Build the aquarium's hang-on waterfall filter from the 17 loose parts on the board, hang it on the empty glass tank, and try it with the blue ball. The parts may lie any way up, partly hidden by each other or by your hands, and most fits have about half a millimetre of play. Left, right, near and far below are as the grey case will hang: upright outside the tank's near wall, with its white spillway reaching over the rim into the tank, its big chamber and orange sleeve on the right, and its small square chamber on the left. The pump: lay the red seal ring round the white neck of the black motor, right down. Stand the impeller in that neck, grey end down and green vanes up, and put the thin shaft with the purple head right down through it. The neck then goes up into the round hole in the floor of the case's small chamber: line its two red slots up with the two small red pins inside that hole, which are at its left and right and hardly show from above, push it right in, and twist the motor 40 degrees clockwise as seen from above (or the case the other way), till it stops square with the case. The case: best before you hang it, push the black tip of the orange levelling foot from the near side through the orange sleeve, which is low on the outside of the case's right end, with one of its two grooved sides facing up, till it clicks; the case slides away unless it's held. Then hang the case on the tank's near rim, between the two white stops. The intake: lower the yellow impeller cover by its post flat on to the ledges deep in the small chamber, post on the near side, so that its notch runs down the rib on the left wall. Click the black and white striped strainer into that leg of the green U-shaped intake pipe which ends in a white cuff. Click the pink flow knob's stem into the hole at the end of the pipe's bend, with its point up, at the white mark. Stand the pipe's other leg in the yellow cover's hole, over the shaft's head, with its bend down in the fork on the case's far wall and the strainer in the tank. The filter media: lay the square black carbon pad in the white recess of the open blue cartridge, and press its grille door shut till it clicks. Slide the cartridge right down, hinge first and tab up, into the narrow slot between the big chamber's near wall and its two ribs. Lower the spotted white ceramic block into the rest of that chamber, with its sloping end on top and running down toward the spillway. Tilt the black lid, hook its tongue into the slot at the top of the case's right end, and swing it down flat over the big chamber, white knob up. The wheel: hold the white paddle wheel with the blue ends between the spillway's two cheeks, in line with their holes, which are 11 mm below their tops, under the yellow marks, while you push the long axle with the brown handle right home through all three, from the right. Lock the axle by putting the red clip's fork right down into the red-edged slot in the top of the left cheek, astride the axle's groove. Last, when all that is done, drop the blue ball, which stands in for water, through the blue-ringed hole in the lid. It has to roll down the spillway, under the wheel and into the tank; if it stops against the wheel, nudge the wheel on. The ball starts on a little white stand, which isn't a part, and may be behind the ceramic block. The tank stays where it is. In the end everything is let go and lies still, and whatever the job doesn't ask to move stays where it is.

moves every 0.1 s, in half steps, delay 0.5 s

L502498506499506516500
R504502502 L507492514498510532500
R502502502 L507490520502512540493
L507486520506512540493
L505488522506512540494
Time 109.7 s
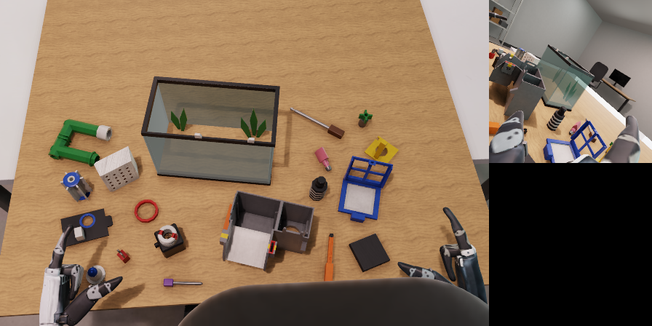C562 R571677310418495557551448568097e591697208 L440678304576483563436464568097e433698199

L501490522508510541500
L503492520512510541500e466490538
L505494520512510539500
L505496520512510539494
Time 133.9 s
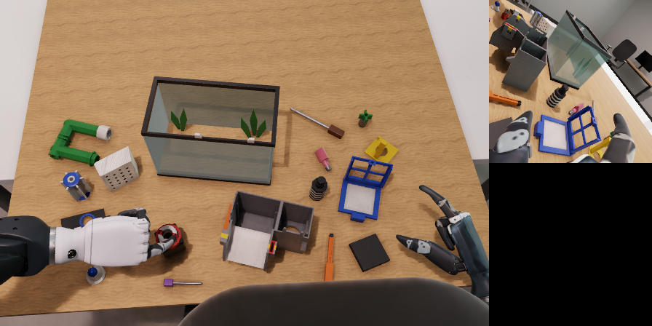C562 R569680323418527551527439575079e602694222 L459686316533571563593488464063e384627259

R500484564498492460492 L455458477485464489500
R500482564500492460490 L455458475485466489500
R498484566500492462493 L455458475485466489500
R496484566498492462490 L455458475485464489500
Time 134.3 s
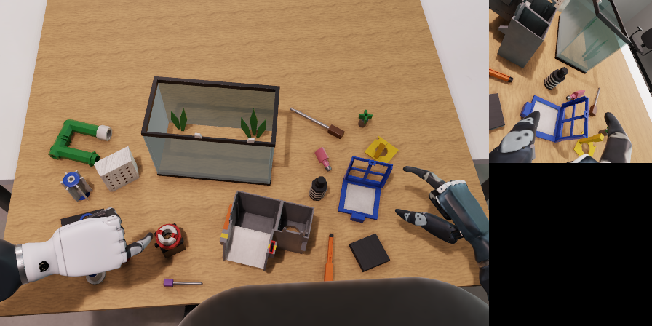C562 R568681333426550545505438578064e610689236 L451678312525575561597476490056e379620247

R496482566498492462492 L455456477485464489500
R496480568500492462491 L471472486492478496500
R494482566500492462494 L486486497500492500500
R492482566500490464494 L498496500
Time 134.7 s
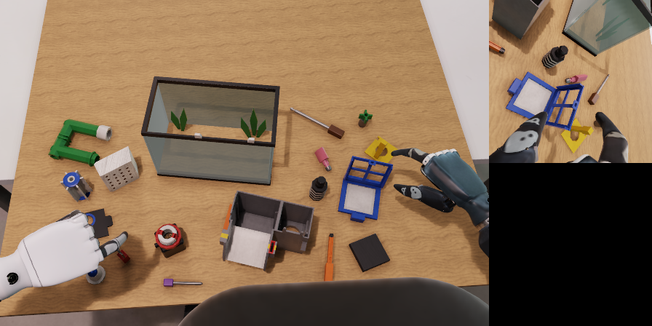C562 R567682344440571538483443580049e615681251 L444671307518580557593468516055e378612235

R490484566500490464500
R492486568500492464500
R488490567500492464500
R484496565500490464500
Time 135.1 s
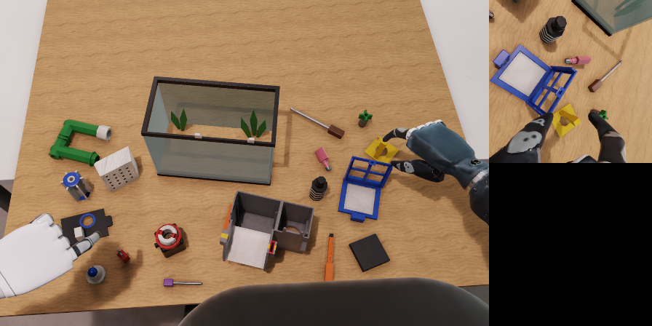C562 R567684355460586531465454582036e615673267 L437665303512584553587465536055e378606226

R480500565498490466500e458440572
R480508563498490466500e452440569
R484504563502492468500
R481496547501494480500
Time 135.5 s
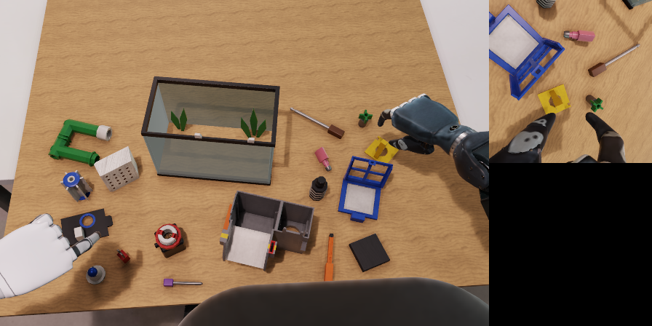C562 R567686366484595527449469580031e611664281 L437665303512584553587465536055e378606225

R476504531501494488500
R482514525501494488500
R487520519499496490500e477476523
R487516515498498492500e481474519
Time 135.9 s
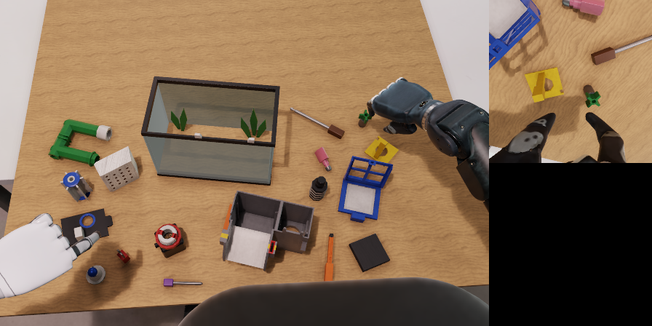C562 R567692377509597523438487578031e604655293 L437665303512584553586465536055e378606225

R495502520502498494500
R495498520502498496500
R493506512500498494500
R489510509500498494500
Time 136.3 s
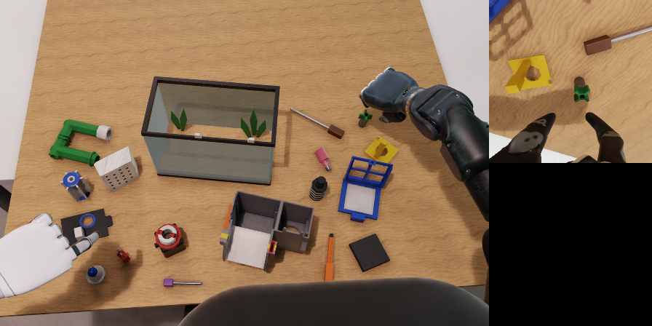C562 R565695383519596522435495575031e597651299 L437665303512584553586465536055e378606225

R489510509500498496500
R492506507e487482511
R492502504e496482508
R500490508
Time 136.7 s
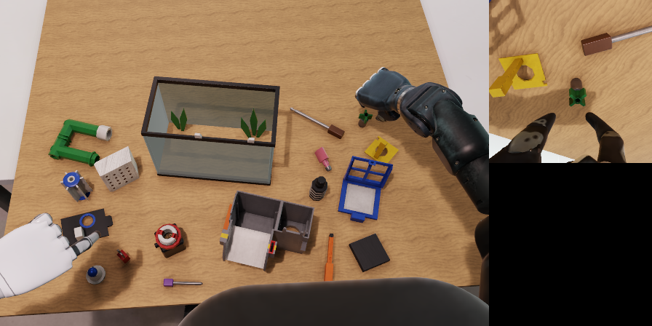C562 R565698386523595522434498575031e593648302 L437665303512584553586465536055e378606225

R504488508
R504494504
R502496502
hold
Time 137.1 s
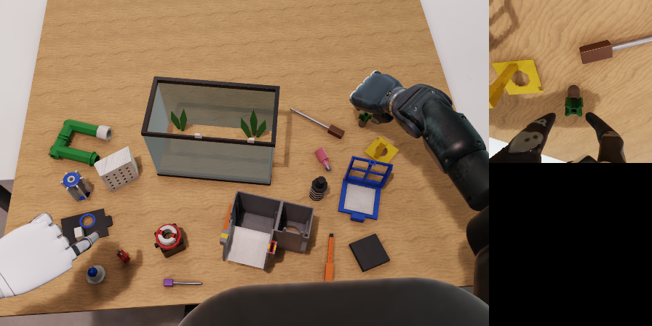C562 R563701386525594521433501574031e591647303 L437665303512584553586465536055e378606225

R504498502
R502498502
hold
R502498502
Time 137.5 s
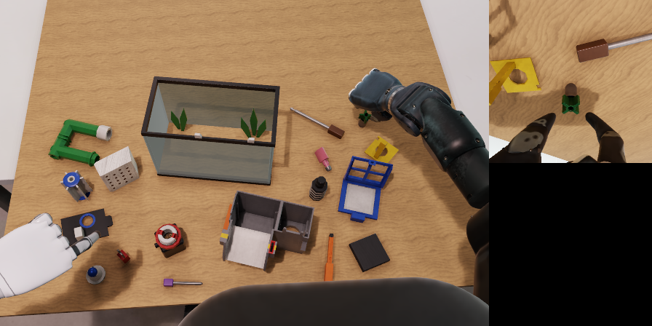C562 R563700387525594522433500574031e590646303 L437664303512584553586465536055e378606225

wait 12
R506512500500500498500
R512522503
R512526501
R504526498
R498524496
R498524496
R496524496e490496505
R496524498e490494505
R500514502
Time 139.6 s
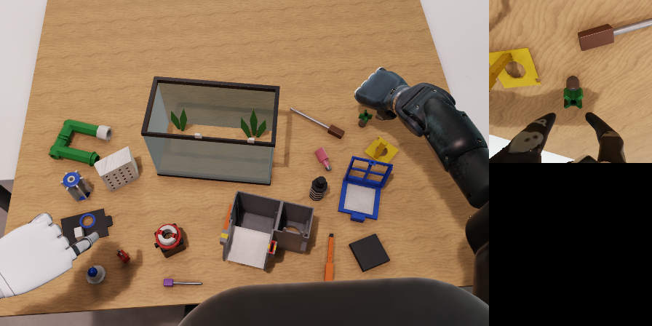C562 R566701389526594524434499575031e590646304 L437664303512584553586465536055e378606225

R496504504
R492502500
R492502498
R494502498
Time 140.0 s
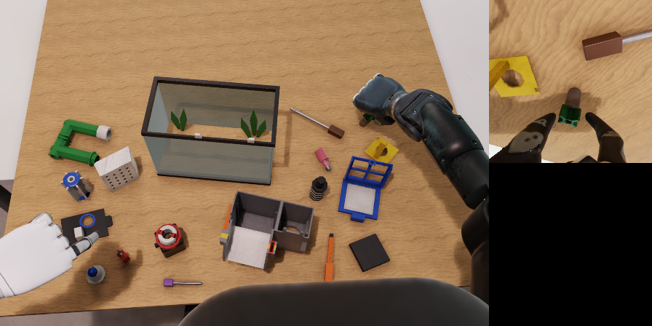C562 R567706388526594522433500574031e589647304 L437664303512584553586465536055e378606225

R496504498
R496504498
R494502498
R494502498
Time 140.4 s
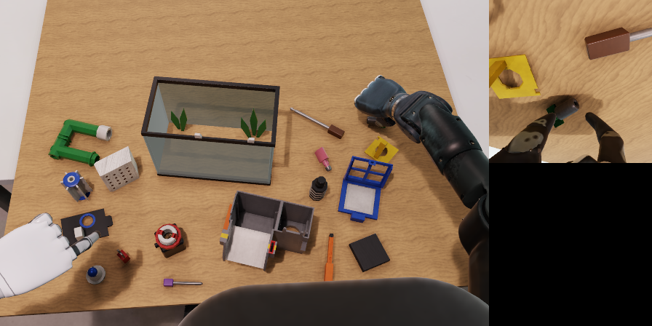C562 R568707388526594523434500575031e588647304 L437664303512584553586465536055e378606225

R494502498
R494504498
R494502498
R494502498
R494504498
R494504498
R494502498
R494502498
R494502498
R494502498
R496504498
R496504498
R494502498
R494502498
R494502498
R496502498
R496502498
R496502498500500498471
R496502500500500498471
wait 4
R500458500
R502414502
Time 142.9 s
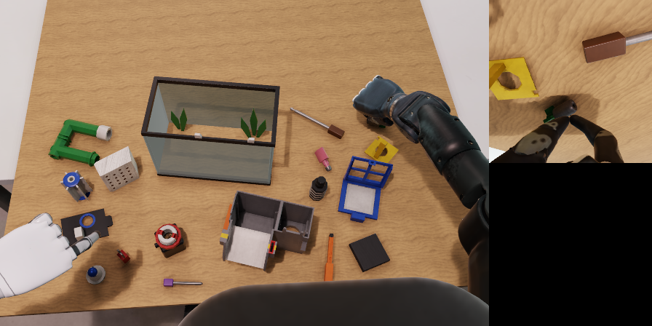C562 R566707388526594523433500575000e588647304 L437664303512584553586465536055e378606225

R503422510
R511454513506502502500
R508488502
R506502498
R504502498
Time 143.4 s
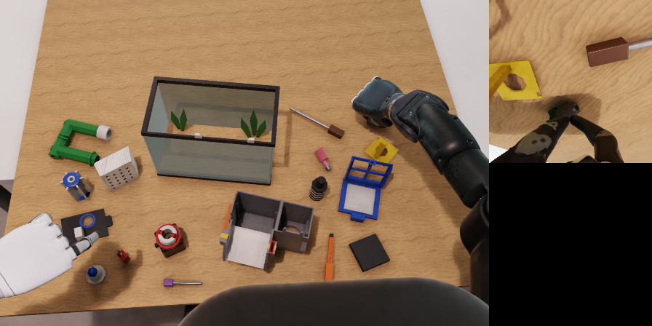C562 R566705387527594521433503574000e588646304 L437664303512584553586465536055e378606225

R504502498
R504502498
R504502498
R504502498
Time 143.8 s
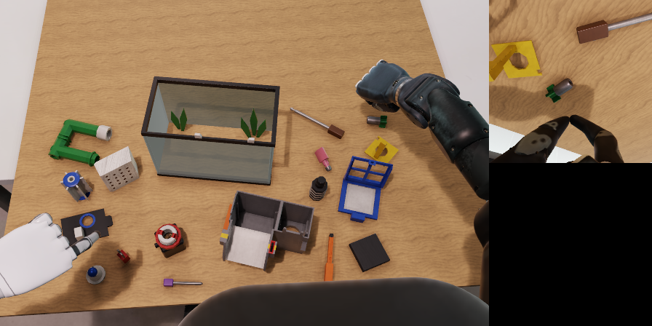C562 R566696389526594524433500574000e591641305 L437664303512584553586465536055e378606225

R504502498
R504502498
R504502500
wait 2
R498498500500500500520
R498498500500500500520
R498500500500500500513
R500500500500500500505
